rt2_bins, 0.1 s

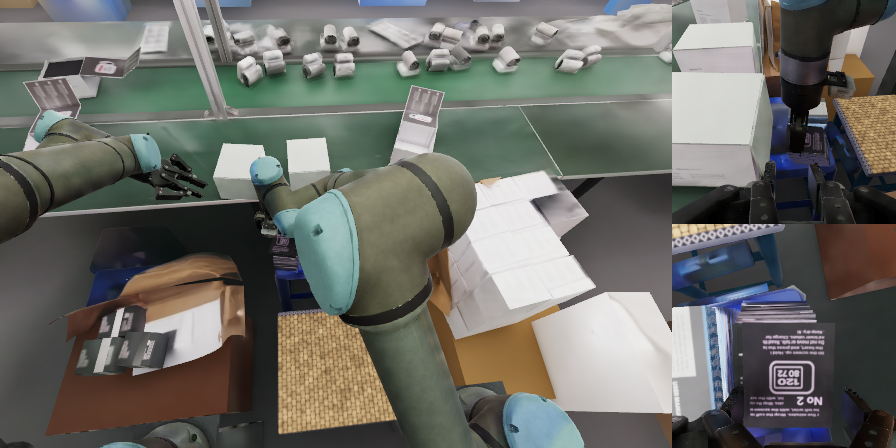R 556 99 -113, 0 -1 -100, 21 98 -1, 80. L 602 300 83, -8 -77 -64, -99 11 0, 30. Camera 74 9 737, 51 -8 -86, -10 -99 4

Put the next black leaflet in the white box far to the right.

0 128 128 128 128 128 128 21 128 128 128 128 128 128 169
